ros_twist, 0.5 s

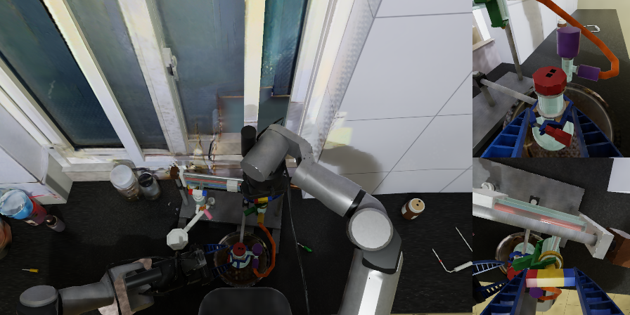R 428 -88 294, 1 0 -100, 15 -99 0, 52. L 307 21 134, 34 -91 -26, -94 -35 0, 47. Camera 45 -24 1316, 45 1 -89, -1 -100 -2

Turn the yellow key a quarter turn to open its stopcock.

right_twist: {linear: {x: 0.000, y: 0.000, z: 0.001}, angular: {x: -0.02, y: 0.00, z: 1.55}}
right_gripper: {position: 0.010}
left_twist: {linear: {x: 0.000, y: 0.000, z: 0.000}, angular: {x: 0.00, y: 0.00, z: 0.00}}
left_gripper: {position: 0.049}
